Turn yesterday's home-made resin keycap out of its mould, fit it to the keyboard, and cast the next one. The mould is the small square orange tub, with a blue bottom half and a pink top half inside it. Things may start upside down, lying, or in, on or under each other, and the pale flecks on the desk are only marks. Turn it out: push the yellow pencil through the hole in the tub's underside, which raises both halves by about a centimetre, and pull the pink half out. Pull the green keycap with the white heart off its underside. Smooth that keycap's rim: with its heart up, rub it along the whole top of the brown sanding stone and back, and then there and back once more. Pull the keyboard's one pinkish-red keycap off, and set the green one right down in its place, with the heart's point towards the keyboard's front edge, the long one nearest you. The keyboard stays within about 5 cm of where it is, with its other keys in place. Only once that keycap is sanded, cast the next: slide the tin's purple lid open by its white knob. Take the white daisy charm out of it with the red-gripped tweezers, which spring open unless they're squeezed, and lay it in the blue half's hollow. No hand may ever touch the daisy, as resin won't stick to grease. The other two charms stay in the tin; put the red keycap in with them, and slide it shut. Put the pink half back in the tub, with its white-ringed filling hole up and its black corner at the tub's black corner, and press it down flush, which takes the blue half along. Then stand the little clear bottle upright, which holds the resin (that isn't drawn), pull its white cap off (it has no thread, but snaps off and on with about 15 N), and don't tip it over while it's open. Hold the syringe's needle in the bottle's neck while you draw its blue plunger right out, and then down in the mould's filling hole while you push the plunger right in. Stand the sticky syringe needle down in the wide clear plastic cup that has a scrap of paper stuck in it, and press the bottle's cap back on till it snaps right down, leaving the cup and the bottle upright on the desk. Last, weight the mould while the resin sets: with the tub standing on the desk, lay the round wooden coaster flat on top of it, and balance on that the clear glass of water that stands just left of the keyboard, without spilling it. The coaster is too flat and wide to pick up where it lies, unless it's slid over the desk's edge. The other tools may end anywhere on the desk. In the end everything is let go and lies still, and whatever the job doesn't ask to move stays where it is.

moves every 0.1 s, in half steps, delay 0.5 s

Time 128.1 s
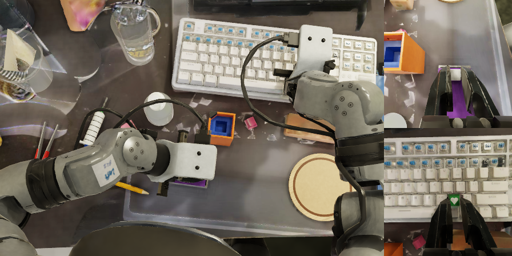C576 R545671315506588547599500487013e554627254 L505672274565576494488502401014e435633258

L460514502495496509490
L464514501495496507490
L466514501495494507490
L466514501495494507490
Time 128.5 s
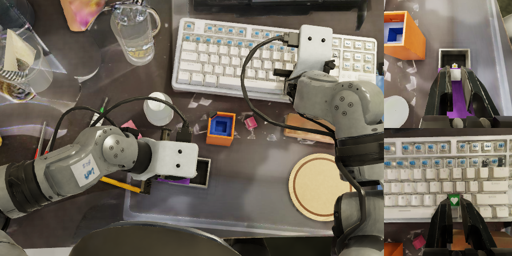C576 R545671315506588547599500487013e554627254 L498672275565576494488503401014e429630255

L472516500495494507490
L478516501493496509490
L482516501493496509490
L482516499493494509490
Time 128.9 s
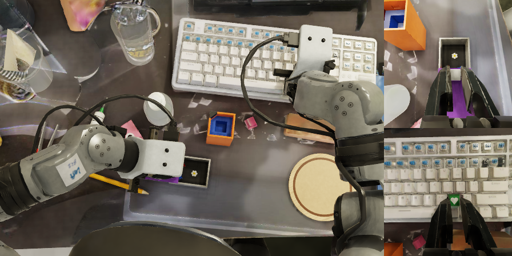C576 R545671315506588547599500487013e554627254 L494672275564576494487503401014e426628253

L488510498495496505490
L491506497496496503490
L496504499498498500490
L496504499
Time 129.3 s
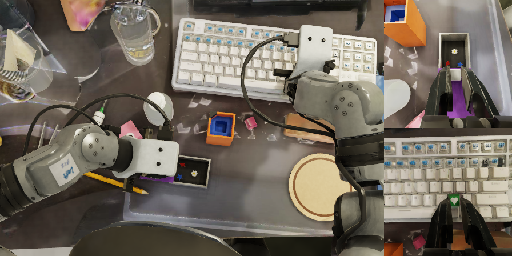C576 R545671315506588547599500487013e554627254 L492672275564576494487503401014e425627253

L494504499
L494504499
L494506499
L494506499
L494506499
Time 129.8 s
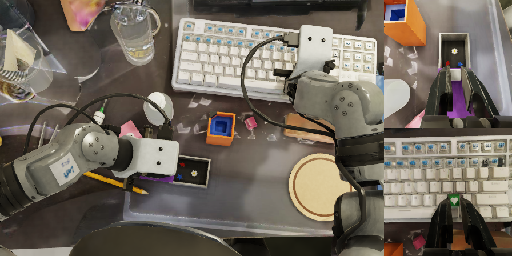C576 R545671315506588547599500487013e554627254 L492672275564576494488502401014e425627253

L494506499
L494506499
R500500498500500500514 L492504499496498503523
R500500498500500500510 L494504499496498503523
R500498500500500500507 L494504501498498502517
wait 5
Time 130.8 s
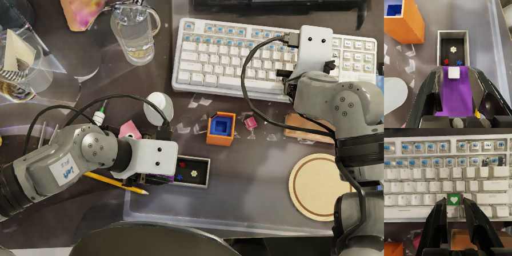C576 R545671315506588547599501487022e554627254 L491673275564577493488501401034e425627252

hold
L486472502500490500500
L472446502502480498500
L482448501503484495500
R500470500 L482468501507480491500
R500440500 L470488505508472489500
R498444500 L472492504507476491500
R500468500 L476484514510474488500
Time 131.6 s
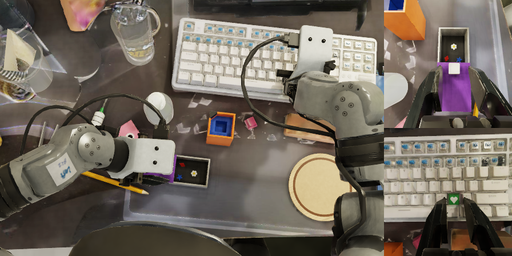C576 R545671315506588547599501487022e554627254 L489672275563578495492500400035e424625251

R502492498 L466484513512468488500
R502496500 L451490509510460486500
R502496502 L454482519516458485500
L453482525518456485500
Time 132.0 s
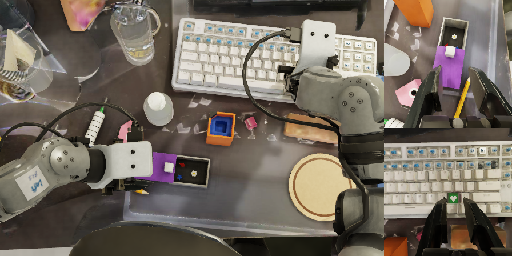C576 R545667315506588547599500487022e554626254 L483669274564577504506500400035e419620245

L449484526516456487500
L447486522514456488500
L444486521514456488500e508504432
L442492515513456490500e514508431
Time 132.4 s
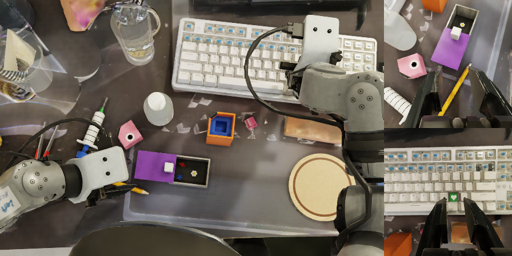C576 R544663315506588547599501487022e554625255 L475669273564574518525501403035e415614236

L439494513513458492500
L436498508511458494500
L436498508511458492500
L436498506509458493500
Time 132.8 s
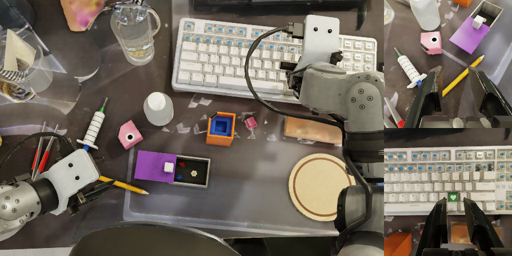C576 R545663315506588547599500487022e555625255 L465669274561569539551504414035e414609226

L436500504507456493500
L458500500505470493500
Re508494499 L462500500505474493500
Re508494499 L461500498503474495500
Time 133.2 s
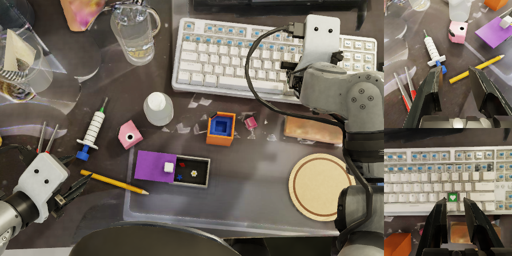C576 R545663315506588547599500487022e555625255 L455668276551563559573505431035e417610214

L459502496503472493500
R494504499 L473500496501482496500
R498504498 L477500495501484496500
L479500497502484498500
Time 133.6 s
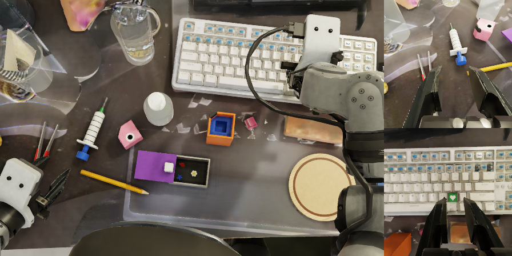C576 R545663315506588547599500487022e555625255 L444668277537557573587504452035e420612207

L475502496502484498500
L477502495502486498500
L479500497502486498500
L479500497501486496500
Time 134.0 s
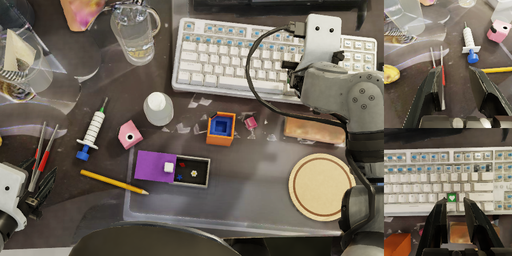C576 R545663315506588547599500486022e556624255 L439669277529555578593503463035e422613205

L481500497502486498500e512508486
L487500496500490498500e510506488
L493500495
L499498496
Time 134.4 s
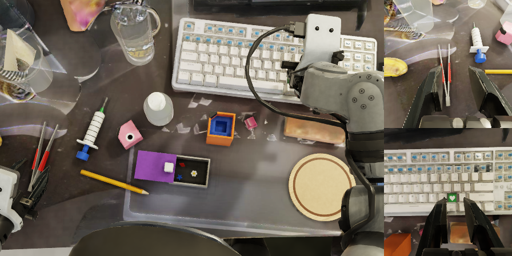C576 R545663315506588547599500487022e556624255 L436669277524554581596502471035e423614203

L499500496
L501500496
L501500494
L501500494
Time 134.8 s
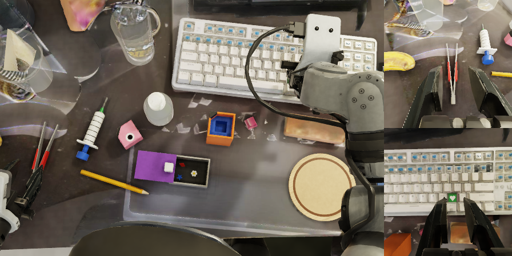C576 R545663315506588547599500487022e556624255 L433669277519553583598501478035e424615202

L501500494
L499500494
L499500494
hold
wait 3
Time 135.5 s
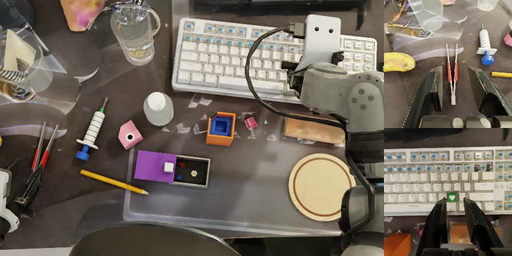C576 R545663315506588547599500487022e556625255 L433669277519553583597501478035e424615202

hold
hold
hold
R479506483500484500500 L502522512
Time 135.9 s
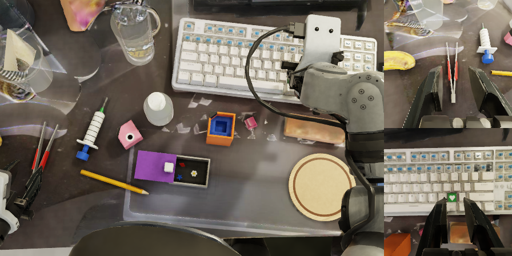C576 R545663315506588547599500487022e556625255 L433669277519553583597501478035e425615202

R460512466500468500500 L504544526502502500500
R446512454500458500500 L506558523
R444510452500456500500 L504560514494502503500
R461506468500470500500 L503538506494502503500
R465506471500472500500 L502522498
R469508470500474498500 L501510494
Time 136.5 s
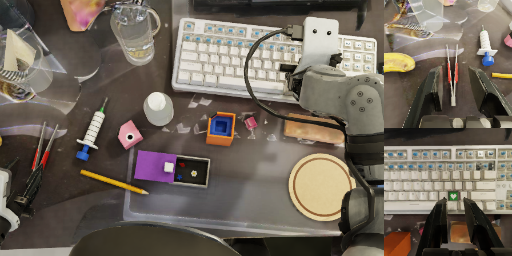C576 R543664313504588547600500491022e556625254 L433670279519551584598500478035e425617203

R471510468500474498500 L502506498
R481506479500482498500e515492494 L502506498
R485504484500486498500e516488496 L502506498
R483506484500488500500 L502504498
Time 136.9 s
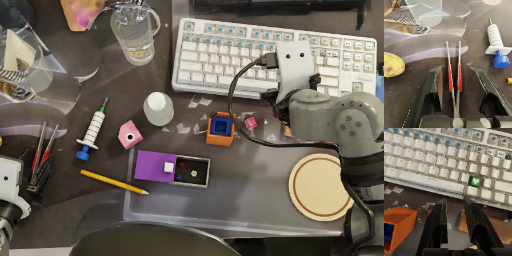C576 R536666306494588547599500512022e557628250 L434677283519551584597500478035e425624207

R476502486501486504500 L502504498
R484502486500488502500 L502504498
R490504487500490498500 L502504498
R490506487498490498500 L502504498
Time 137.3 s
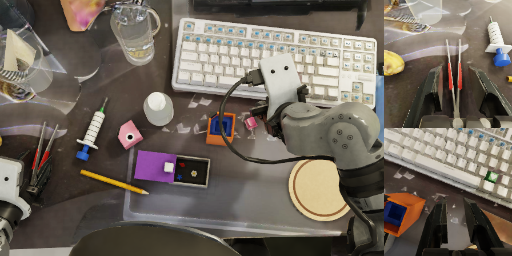C576 R531667301488588546597499526022e559628248 L433677282519552583597500478035e426624207

R492506487498490498500 L502504498
R494506489498492500500e510490498 L502504500
R497504494e510490498 L502504500
R500502498
